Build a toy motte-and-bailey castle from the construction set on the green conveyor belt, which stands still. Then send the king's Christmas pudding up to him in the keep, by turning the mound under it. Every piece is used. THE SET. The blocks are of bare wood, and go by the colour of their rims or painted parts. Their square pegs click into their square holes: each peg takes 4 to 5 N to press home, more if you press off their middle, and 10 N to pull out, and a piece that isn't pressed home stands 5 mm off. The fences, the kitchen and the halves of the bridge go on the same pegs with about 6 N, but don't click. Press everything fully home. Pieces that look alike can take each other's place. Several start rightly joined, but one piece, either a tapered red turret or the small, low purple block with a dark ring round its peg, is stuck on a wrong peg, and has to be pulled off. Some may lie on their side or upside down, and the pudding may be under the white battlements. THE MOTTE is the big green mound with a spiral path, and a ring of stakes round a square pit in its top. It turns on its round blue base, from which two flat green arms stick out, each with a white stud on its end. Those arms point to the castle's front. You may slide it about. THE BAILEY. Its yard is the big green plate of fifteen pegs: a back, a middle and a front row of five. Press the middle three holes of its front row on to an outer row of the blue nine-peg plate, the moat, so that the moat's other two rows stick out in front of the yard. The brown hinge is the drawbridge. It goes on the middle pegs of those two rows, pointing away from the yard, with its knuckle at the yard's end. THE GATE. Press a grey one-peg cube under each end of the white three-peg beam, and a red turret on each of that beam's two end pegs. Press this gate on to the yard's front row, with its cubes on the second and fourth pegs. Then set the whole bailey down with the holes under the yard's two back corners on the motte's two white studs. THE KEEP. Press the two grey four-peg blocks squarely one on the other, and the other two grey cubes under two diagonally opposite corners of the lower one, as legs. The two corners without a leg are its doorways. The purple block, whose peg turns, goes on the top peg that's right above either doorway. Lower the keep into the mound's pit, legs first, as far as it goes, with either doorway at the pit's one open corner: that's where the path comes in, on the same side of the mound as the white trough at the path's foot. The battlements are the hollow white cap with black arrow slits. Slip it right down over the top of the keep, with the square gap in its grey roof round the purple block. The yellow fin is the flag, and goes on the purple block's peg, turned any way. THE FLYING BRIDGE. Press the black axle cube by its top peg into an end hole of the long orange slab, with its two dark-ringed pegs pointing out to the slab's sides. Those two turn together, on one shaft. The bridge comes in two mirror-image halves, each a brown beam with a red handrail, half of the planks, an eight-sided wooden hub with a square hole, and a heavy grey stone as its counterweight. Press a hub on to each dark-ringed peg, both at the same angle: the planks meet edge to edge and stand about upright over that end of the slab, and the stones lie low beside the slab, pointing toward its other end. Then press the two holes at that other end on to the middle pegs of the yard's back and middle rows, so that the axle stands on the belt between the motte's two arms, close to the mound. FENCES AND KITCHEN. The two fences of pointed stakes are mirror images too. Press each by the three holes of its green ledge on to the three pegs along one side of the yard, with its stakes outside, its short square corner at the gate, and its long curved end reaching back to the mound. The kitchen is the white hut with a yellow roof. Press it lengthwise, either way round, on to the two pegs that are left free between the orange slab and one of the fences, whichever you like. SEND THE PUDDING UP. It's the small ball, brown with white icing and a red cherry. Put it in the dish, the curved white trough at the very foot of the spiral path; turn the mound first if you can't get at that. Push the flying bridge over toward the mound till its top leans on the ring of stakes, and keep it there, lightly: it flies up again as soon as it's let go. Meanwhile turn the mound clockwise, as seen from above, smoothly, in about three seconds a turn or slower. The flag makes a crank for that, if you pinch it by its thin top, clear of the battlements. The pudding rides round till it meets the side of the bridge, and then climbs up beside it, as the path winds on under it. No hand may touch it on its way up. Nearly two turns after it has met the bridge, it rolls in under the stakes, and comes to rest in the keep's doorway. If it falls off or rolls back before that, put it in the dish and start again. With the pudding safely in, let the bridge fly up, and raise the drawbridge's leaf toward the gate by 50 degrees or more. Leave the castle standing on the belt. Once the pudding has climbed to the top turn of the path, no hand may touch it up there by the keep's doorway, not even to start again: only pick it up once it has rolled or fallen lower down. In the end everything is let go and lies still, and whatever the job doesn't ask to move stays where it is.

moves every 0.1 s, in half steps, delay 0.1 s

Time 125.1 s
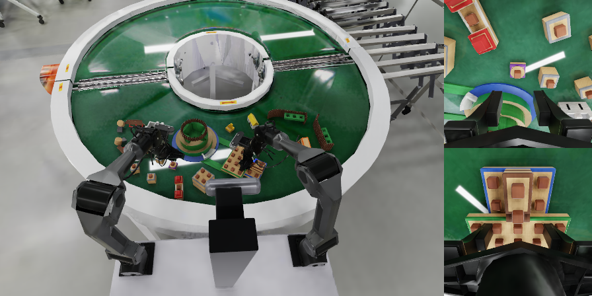C555 R525722388480597511454500411077 L443707381507596527404500526041

hold
hold
hold
hold
hold
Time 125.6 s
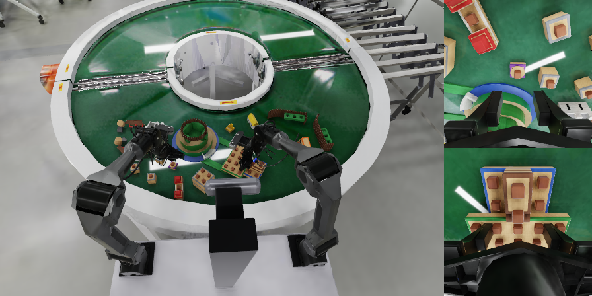C555 R525722388481598510454500411077 L443707381507596527404500526041

hold
R500502500502500500514
R500504500502500500508
R500502500502500500507
R502498500
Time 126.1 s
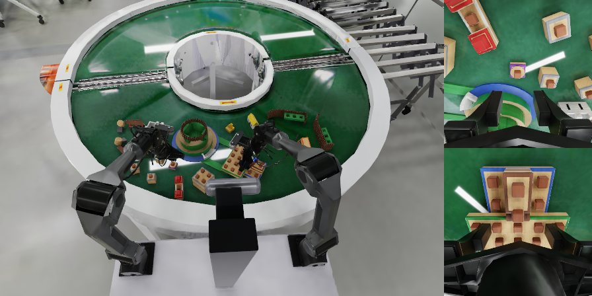C555 R525722388481598510454500411084 L443707381507596527404500526041

R504482498
R508464496
R508470496
R510484495
R510500497
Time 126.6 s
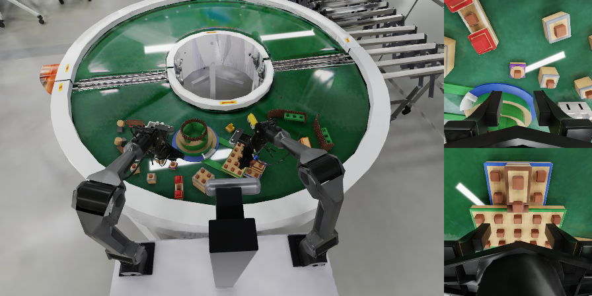C555 R524717389479597511455501411084 L443707381507596527404500526041

R510504497
R510504497
R510504499
R510504499
R510504499
R510506499
R510504499
R510504497
R510506497
R510506497
R515478511504506498500 L500522504498500502495
R521452523510510497500 L501544510498500502495
R521448525512512497500 L501546510
R530462544520518497500 L501558510
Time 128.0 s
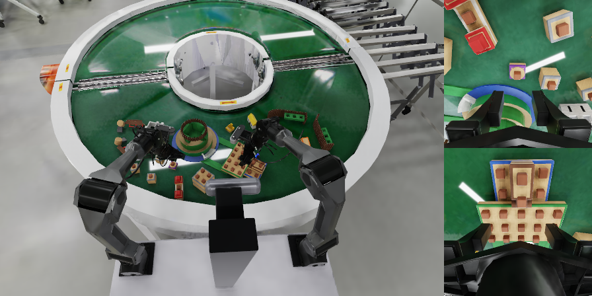C555 R525712391479597515452503412084 L443710382507596527403500526037

R539480562526524495500 L503566510498500500500
R533490556522518495500 L502552508
R532490568528520498500 L502530502
R534490578534522498500 L502510498
R528492568530518500500 L502504496
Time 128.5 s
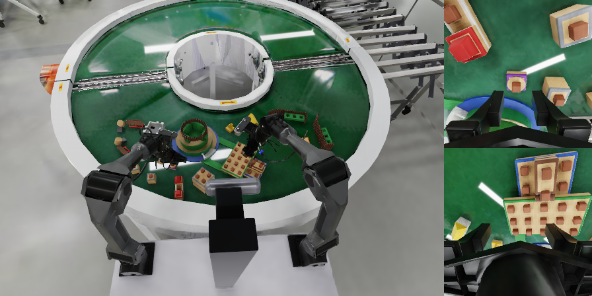C555 R531707401485594532441517421084 L443719385507596526403500526037

R530494572532518500500 L500504496
R534498578534518500500 L500504496
R528500566528516500500 L500502496
R528498574534514504500 L500502496
R527492584540514506500 L500502496
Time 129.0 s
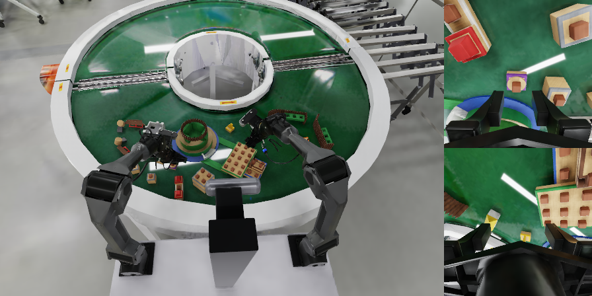C555 R536705412489587548432528433084 L443720384507596526403500526037

R520492567534510504500 L500502496
R514490571536506508500 L500502496
R510486577541504512500
R501484586547500519500
R493482584549496523500
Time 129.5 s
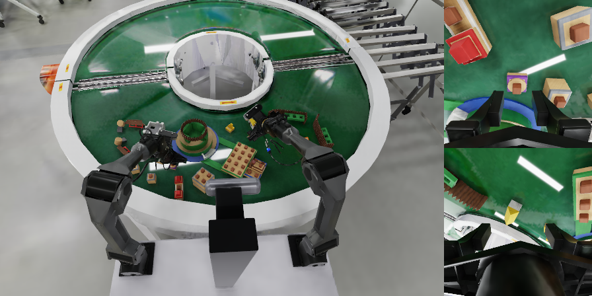C555 R541705426489573568424538447084 L443720384507596526403500526037

R476484571544486529500
R461486556542480534500
R448490535534472538500
R441492521528468542500
R434498500518464543500
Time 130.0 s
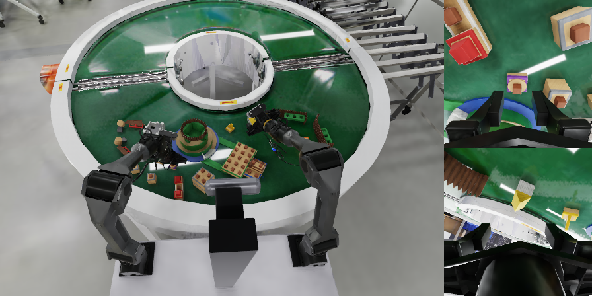C555 R537707437472554580420533450084 L443720384507596526403500526037

R429500486512460543500
R431502472506462540500
R438500466502464538500
R448496467500470534500
R458490470498474530500
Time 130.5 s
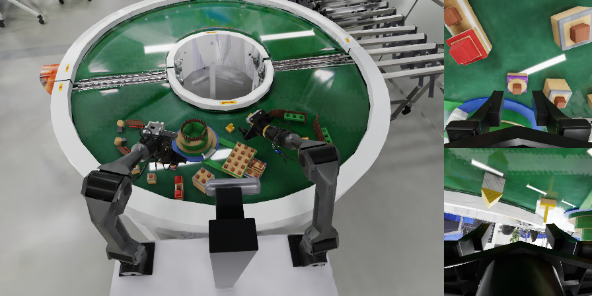C555 R528712434449545573426519436084 L443720384507596526403500526037

R466488472499480526500
R470486472499482522500
R471486474499484520500
R473488476499484520500
R475488477499484520500
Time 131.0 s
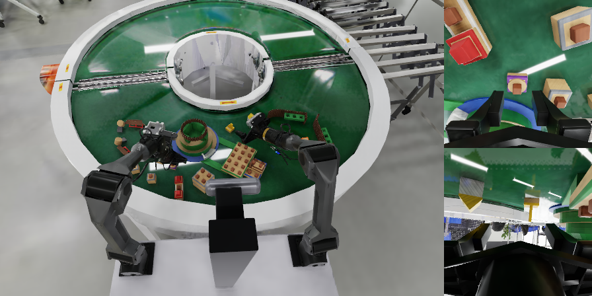C555 R524714431439542567430510429084 L443720384507596526403500526037

R475488475499486520500
R479484479499488518500
R483482485501490516500
R485480487501492514500
R487478489503492512500
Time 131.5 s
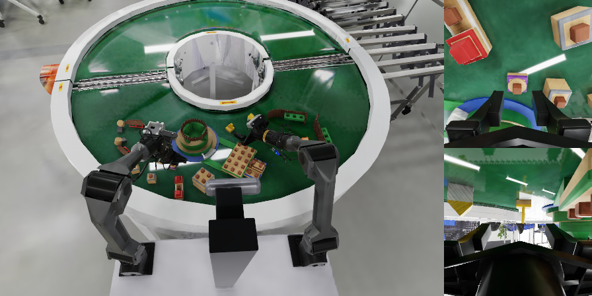C555 R522715429434541563432505426084 L443720384507596526403500526037

R485478489503494512500
R484478491503494512500
R486478491503494514500
R486478491503494514500
R484476491503494514500
R486476491503494512500
R486476491503494512500
R486476491503494514500
R486476491503494514500
R486476491503494512500 L502508502
R486476491503494512500 L502514504
R486476491503494514500 L502520506
R486476491503494512500 L502524504
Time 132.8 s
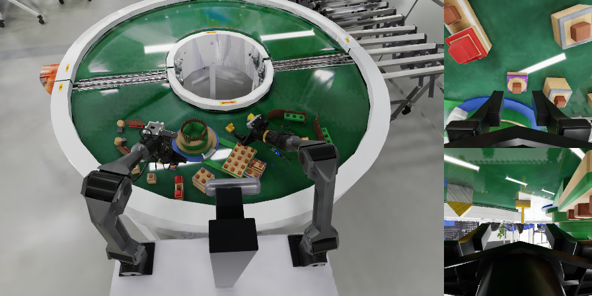C555 R522715429434541563433505426084 L443720384507596527403500526037

R486476491503494512500 L504528504
R486478491503494514500 L504526504496500502500
R486478491503494512500 L504522504
R486476491503494512500 L502516502
R486476491503494512500 L504510502
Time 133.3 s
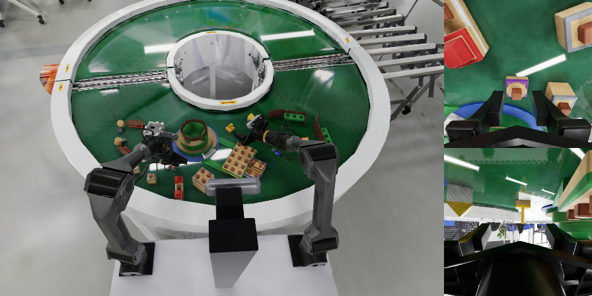C555 R522715429434541563433505426084 L443724385507596526403500526037

R486478491503494512500 L504506502
R486476491503494512500 L504506502
R486476491503494512500 L502506502
R486476491503494512500 L502506502
R486476491503494512500 L504506502
R486476491503494512500 L504506502
R488480491503494512500 L504506502
R492484494502496508500 L504506502
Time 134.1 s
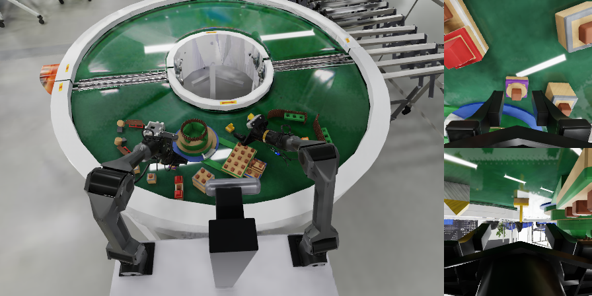C555 R521714428432539562434504425084 L443724385507596526403500526037

R496488498 L504506502
R498490498 L502504502
R498492498
R498492498
R498490498 L500498504
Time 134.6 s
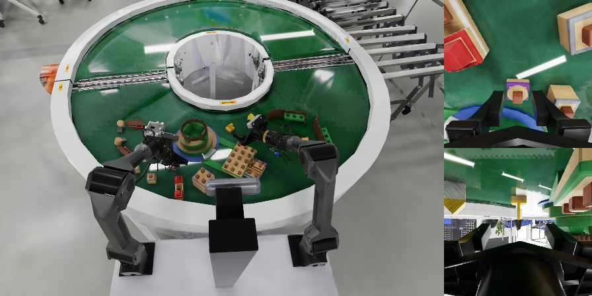C555 R520714428431538562434503425084 L444725385507597525403500526037

R498490498 L500498504
R498492498
R498492498
R498490498
R498490498
R498490500
R498492500 L502500500500500500464
R498490498 L502500500500500500464
R498490500 L500500500500500500480
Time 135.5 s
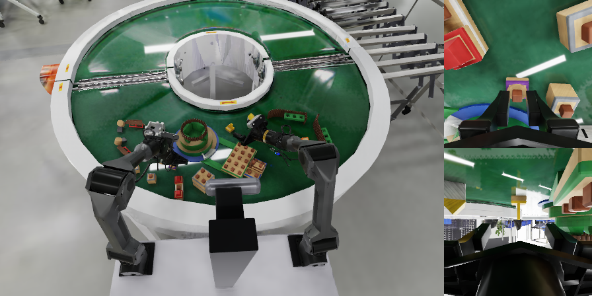C555 R520714428431538561434502425084 L444725385506597525403500526017

R498490500 L500500498500500500489
R498490500 L500500498500500500489
R498490498 L500500500500500500489
R498490500
R498492500
R498492500
R498490500
R498490500
R498492500
R498490500
R498490500
R498490500
R498490500
R498490500
R498490500
R498490500
R498492500 L500460498
R498494500 L500422498
R500496500 L525400489500508500490
L549398481500516500490
